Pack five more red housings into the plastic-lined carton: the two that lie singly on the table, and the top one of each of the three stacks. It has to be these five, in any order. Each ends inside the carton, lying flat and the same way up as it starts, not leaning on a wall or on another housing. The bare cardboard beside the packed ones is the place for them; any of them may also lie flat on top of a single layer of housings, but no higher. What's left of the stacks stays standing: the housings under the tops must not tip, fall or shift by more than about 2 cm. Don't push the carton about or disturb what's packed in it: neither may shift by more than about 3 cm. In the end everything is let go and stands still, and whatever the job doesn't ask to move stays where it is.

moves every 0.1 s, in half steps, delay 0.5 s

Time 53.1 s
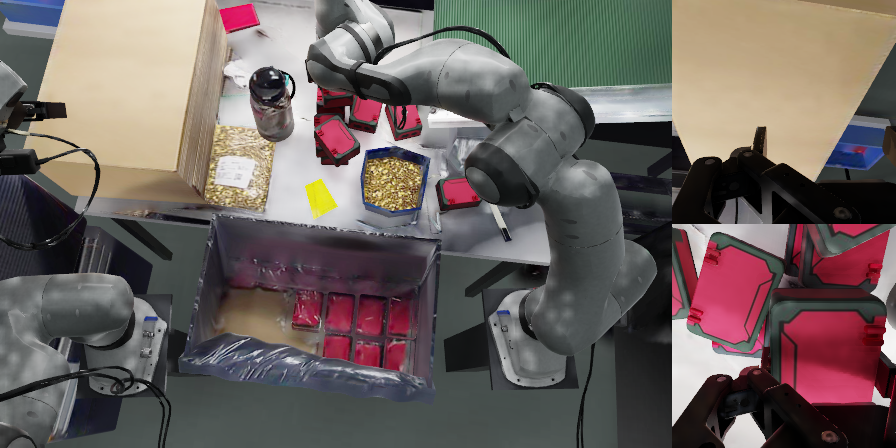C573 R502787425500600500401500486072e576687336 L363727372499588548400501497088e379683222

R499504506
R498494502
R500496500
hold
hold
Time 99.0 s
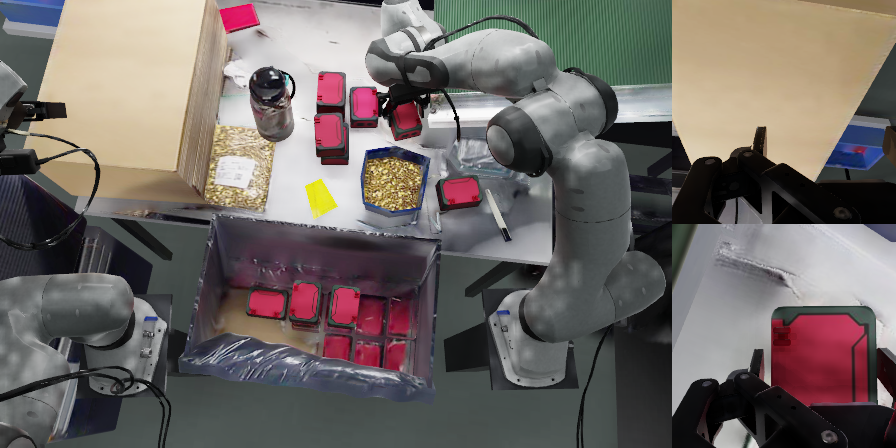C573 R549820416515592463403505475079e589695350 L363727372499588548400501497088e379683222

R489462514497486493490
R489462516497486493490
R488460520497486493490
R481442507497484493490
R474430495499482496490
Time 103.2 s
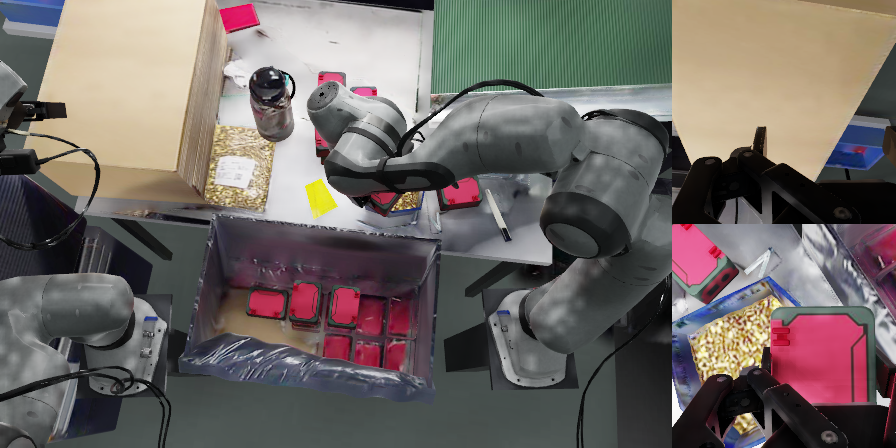C573 R529789353539590481440509421072e590664311 L363727372499588548400501497088e379683222

R515502431500490502490
R516502432500490502490
R516502434500488502490
R516508434500488502490
R516512434500490502490
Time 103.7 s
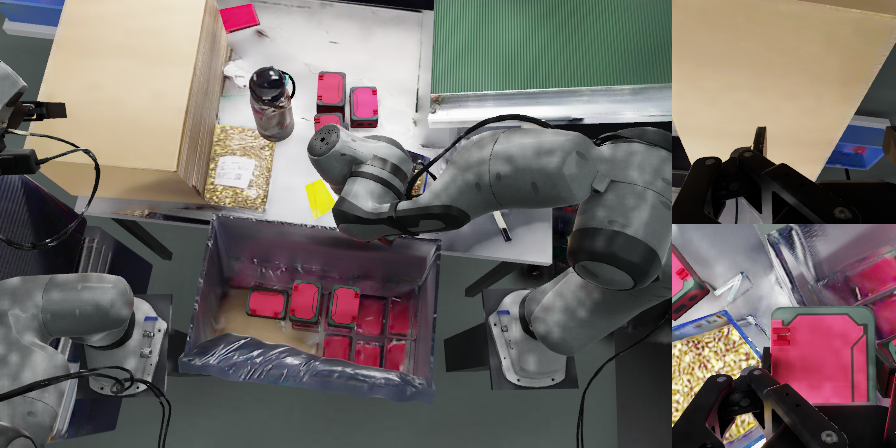C573 R531789334540591485450508414072e594660301 L363727372499588548400501497088e379683222

R518518436498490502490
R518522436498488502490
R515530440500488502490
R512536443500490502490
R513544452500490502490
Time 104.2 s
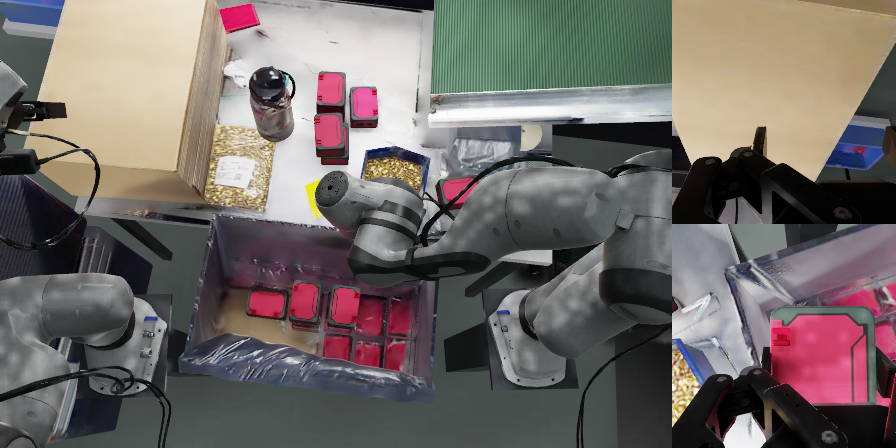C573 R535790317540591490459508409072e599658291 L363727372499588548400501497088e379683222

R510552457498490502490
R509560463500488502490
R506562469500488502490
R506566477500490502490
R503568482500490500490
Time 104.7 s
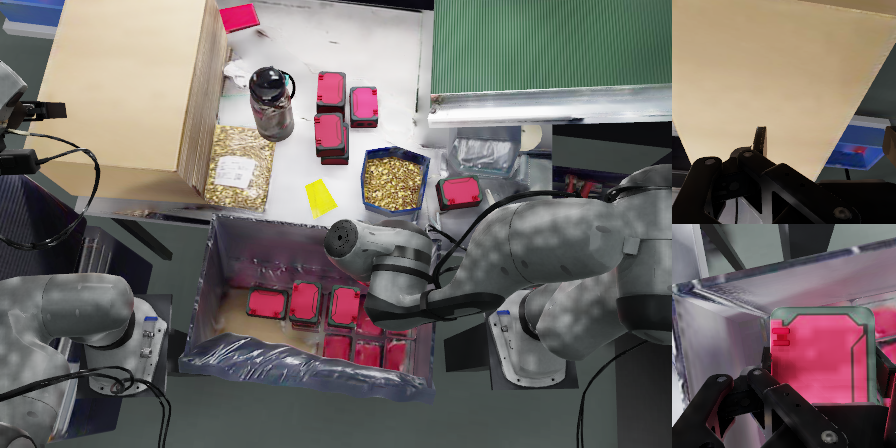C573 R539798301540591494470507405072e600658287 L363727372499588548400501497088e379683222

R502570488500488500490
R500570490500488500490
R500540498
R498534502
R497534504500498502490
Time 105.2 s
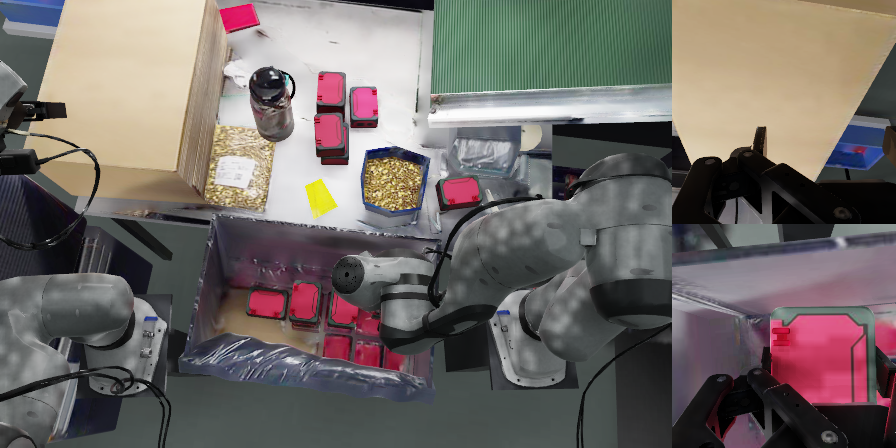C573 R541813292540592497481506402072e591660292 L363727372499588548400501497088e379683222

R501546496
R502530498
R497518504
R498518502
R502524500
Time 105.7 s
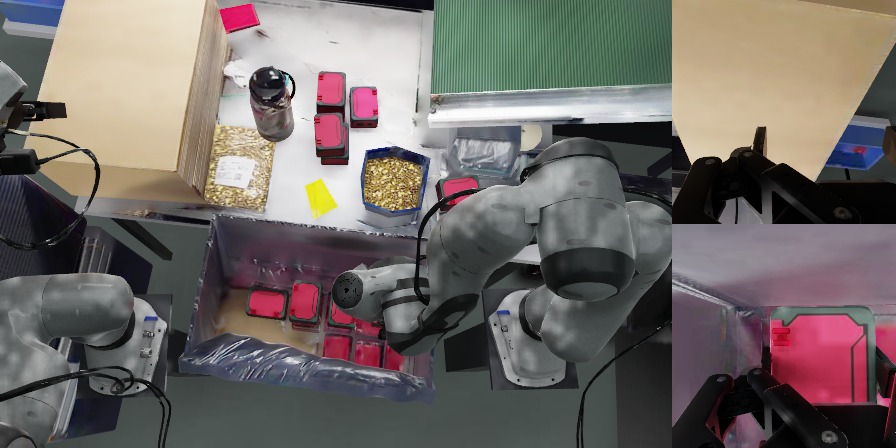C573 R541826291540592500487505401072e579666301 L363727372499588548400501497088e379683222

R500522502
R499514504
R500514500
R500516500
R500518502
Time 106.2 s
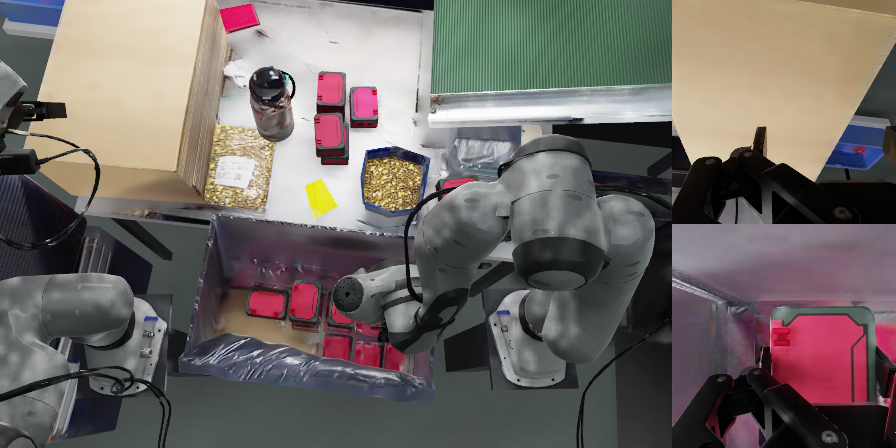C573 R542834290539592500488505401072e573671304 L363727372499588548400501497088e379683222

R500512502
R500504500
hold
hold
hold
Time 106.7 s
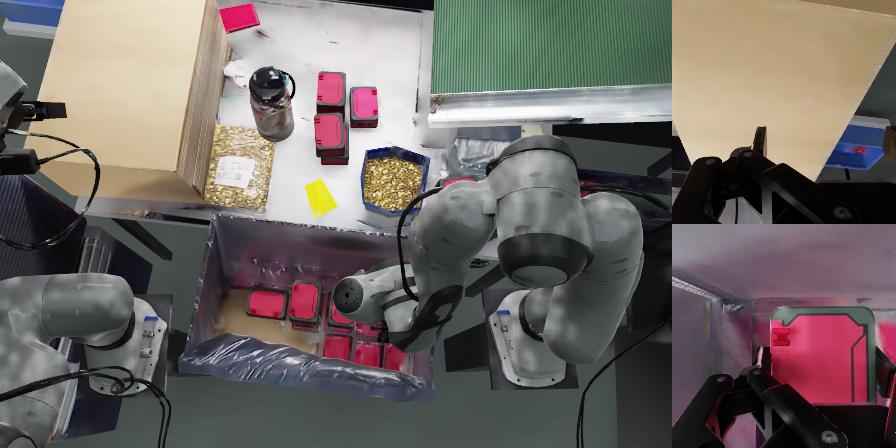C573 R542837290539592499488505401072e570674306 L363727372499588548400501497088e379683222

hold
R502500502500500498517
R502500502500500498517
R500452502500498500517
R502404502500498502510
R514376523501494504500
R526388535499492506500
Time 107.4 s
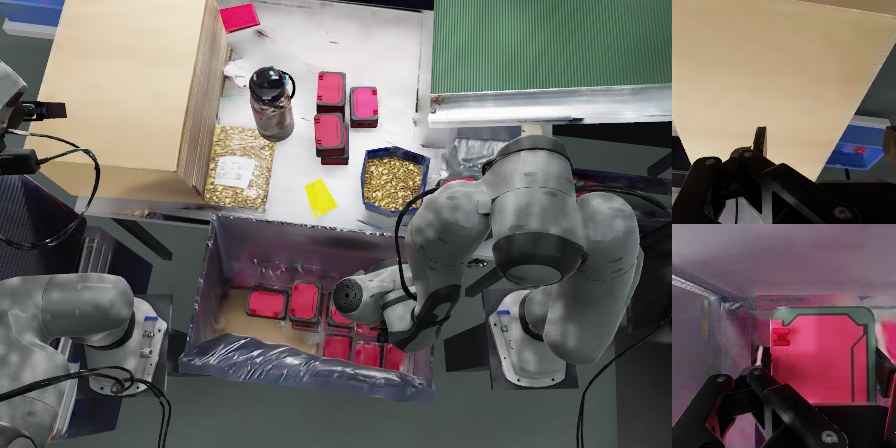C573 R542838290539592500488505401072e570673306 L363727372499588548400501497088e379683222

R531410550497494506500
R534414561497494506500
R536416568497492506500
R540422570497492508500
R542434573497492506500
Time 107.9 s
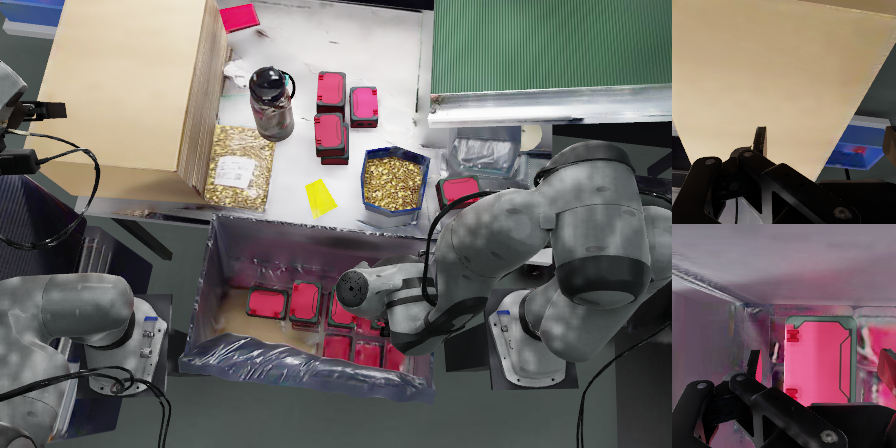C573 R542820293537593502491506401088e587663296 L363727372499588548400501497088e379683222

R540444570499494506500
R535460563499494504500
R532470559499494504500
R532480557498496502500
R532484561498496502500
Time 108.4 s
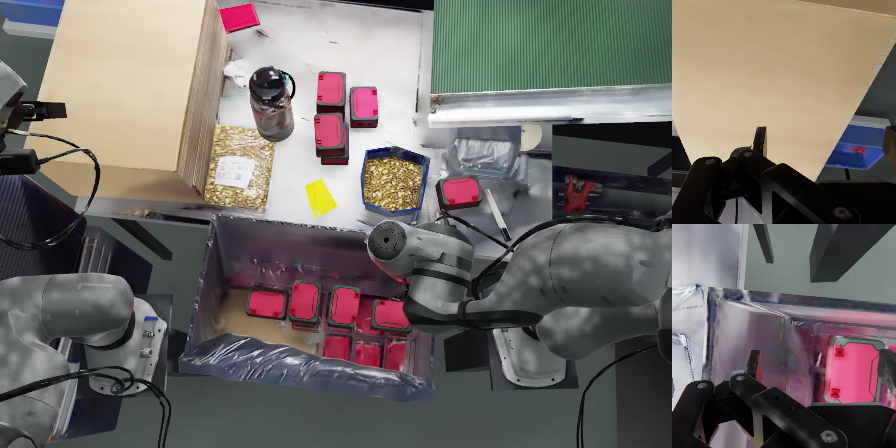C573 R551798311531595503498503400088e614657275 L363727372499588548400501497088e379683222

R533492563500496502500
R531500563499494504500
R533510563499494504500
R534516561499496504500
R528526560499496504500
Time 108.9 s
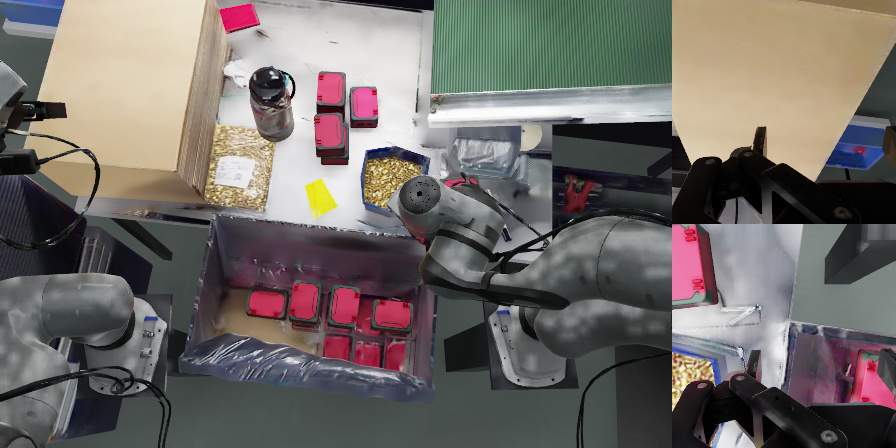C573 R559788327527596503502502400088e624658269 L363727372499588548400501497088e379683222

R528530558499494504500
R528534558497494504500
R528534556499496504500
R516520535
R515518529500496500500
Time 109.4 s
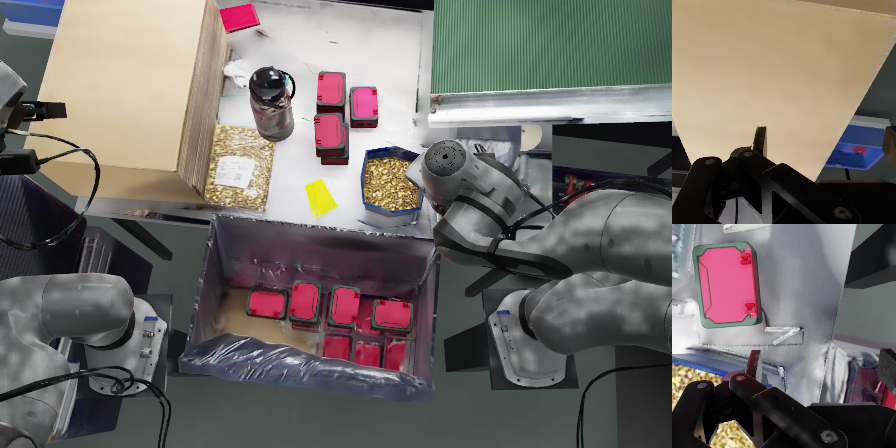C573 R567789343523597503506501400088e623657272 L363727372499588548400501497088e379683222

R515518531498496500500
R519524538498498502500
R510516524
R505508515
R507508516500498500500
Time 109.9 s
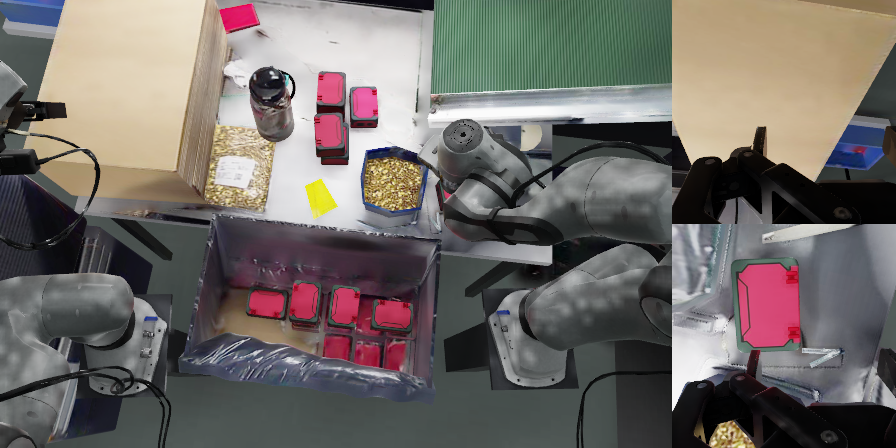C573 R573796355520598503510501400088e617656282 L363727372499588548400501497088e379683222

R513512521
R509512518500498502500
R508508514
R508508512
R508510514
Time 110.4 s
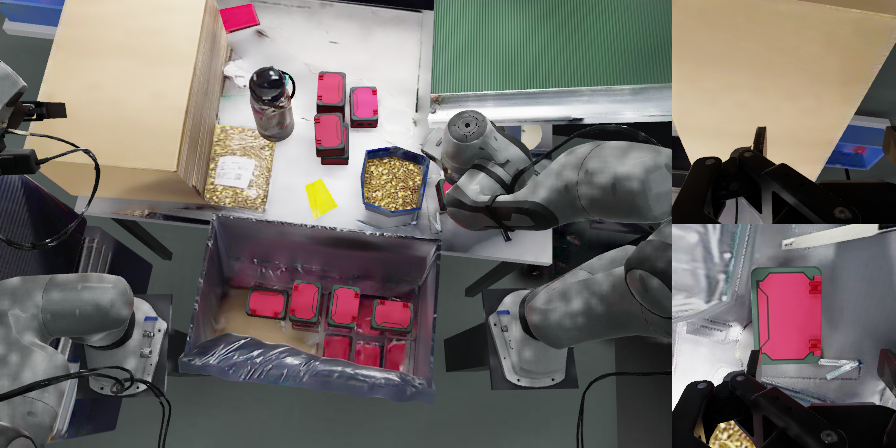C573 R576800361519598502511500401088e614656288 L363727372499588548400501497088e379683222

R506510513500498500500
R504506509
R503504505
hold
hold
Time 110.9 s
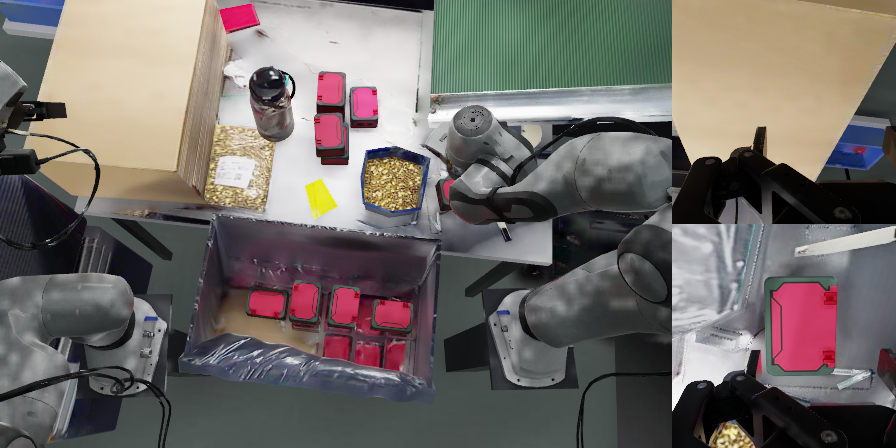C573 R578802364518598502512500401088e613656291 L363727372499588548400501497088e379683222

R506526503
R511548504
R509540504
R506530503
R506526503
R506538501
